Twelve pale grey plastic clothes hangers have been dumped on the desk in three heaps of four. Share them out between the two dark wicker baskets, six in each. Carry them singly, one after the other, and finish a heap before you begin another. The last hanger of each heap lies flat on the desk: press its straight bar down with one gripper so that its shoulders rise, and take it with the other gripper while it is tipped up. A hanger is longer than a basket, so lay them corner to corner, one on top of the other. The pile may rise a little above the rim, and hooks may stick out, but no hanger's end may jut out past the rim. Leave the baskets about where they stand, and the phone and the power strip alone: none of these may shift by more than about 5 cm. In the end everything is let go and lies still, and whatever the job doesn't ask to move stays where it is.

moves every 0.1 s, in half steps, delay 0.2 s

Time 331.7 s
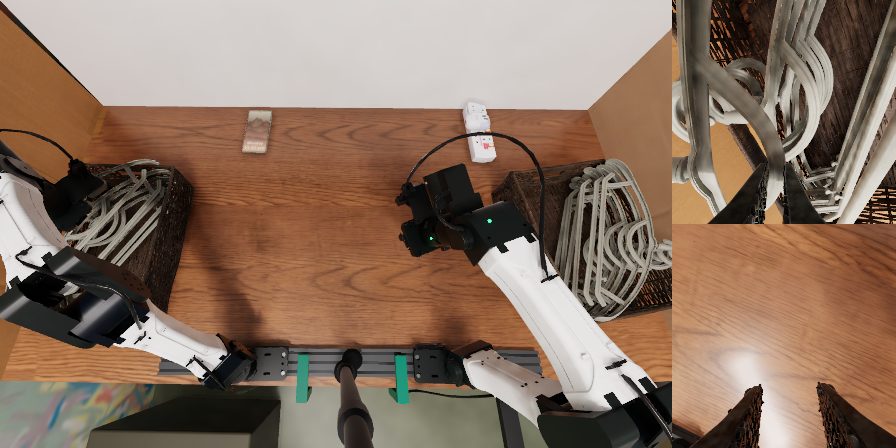C569 R537658305476593529590510542031 L349658315464592515582539458011

L501522503497498491490
L502522501498498492490
L502514501
L502514501499500494490
L502518501497500493490
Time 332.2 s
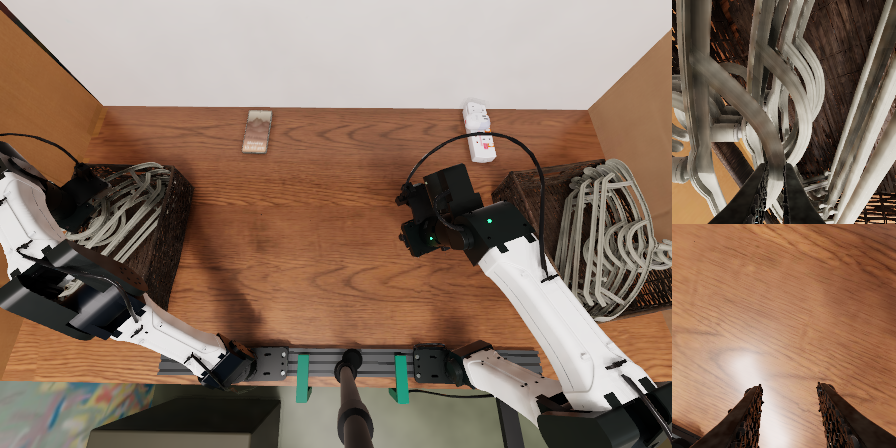C569 R537658305476593529590510542031 L349662316468594513584534457011

L502522501496500492490
L503520499495500494490
L503512499
L501506498
L501504498
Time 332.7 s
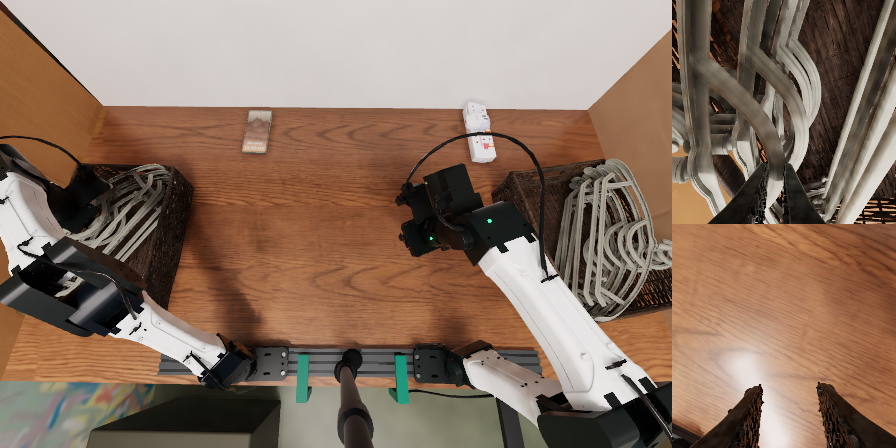C569 R537658305476593529590510542031 L349665316471595512585532457011

hold
hold
L501504498
hold
hold
hold
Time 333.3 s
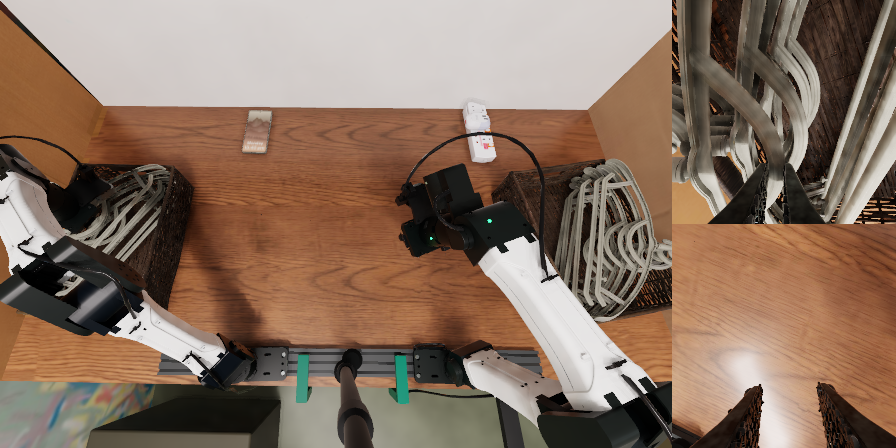C569 R537658305476593529590510542031 L349665316471595512585531457011

hold
hold
L501500498500500500522
L501500498500500500522
L501500498500500500516
hold
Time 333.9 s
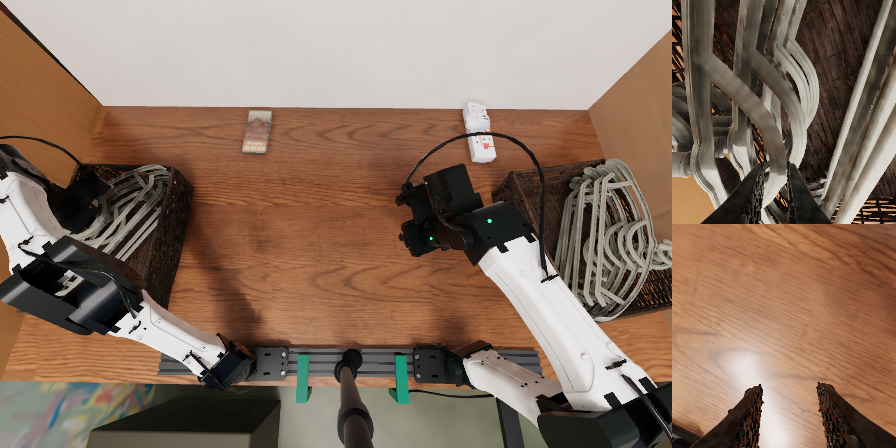C569 R537658305476593529590510542031 L349665316472595512585530457031

hold
hold
L506488499
L509474497
L512450496
L508424503505500503500
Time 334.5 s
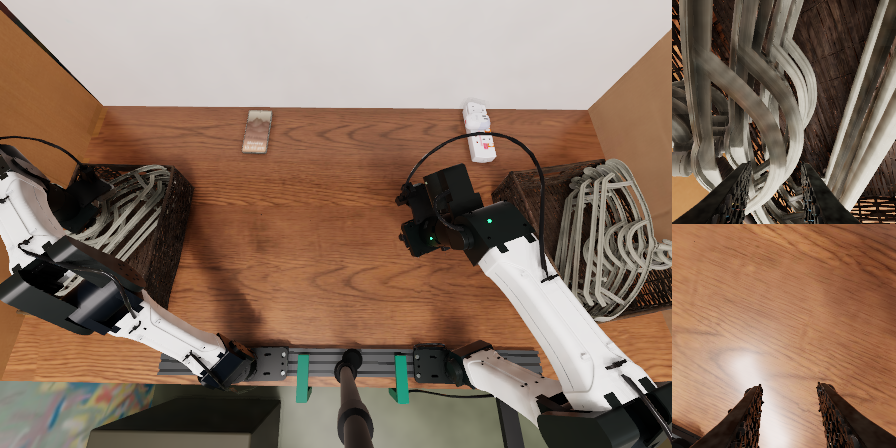C569 R537658305476593529590510542031 L350666315474596510586528456031

L521404495508500506500
L535394488510500507500
L554386474513500506500
L560362469518500510500
L562360470520500509500
